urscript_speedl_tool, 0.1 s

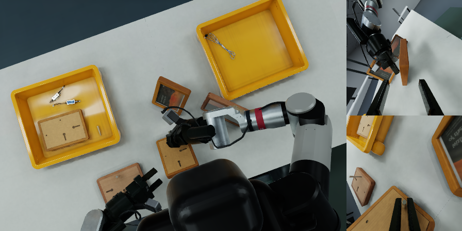R -19 1247 -12, -59 80 -10, 57 50 65, 6. L -65 1187 -158, 74 28 61, 23 74 -63, 56. Camera 1294, -1 100 5, 100 1 0

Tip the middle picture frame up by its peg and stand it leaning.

speedl(in_tool([0.000, 0.000, 0.000, 0.00, 0.00, 0.00]), a=5) # right
rq_move(255) # right
speedl(in_tool([0.000, 0.000, 0.000, 0.00, 0.00, 0.00]), a=5) # left
rq_move(31) # left
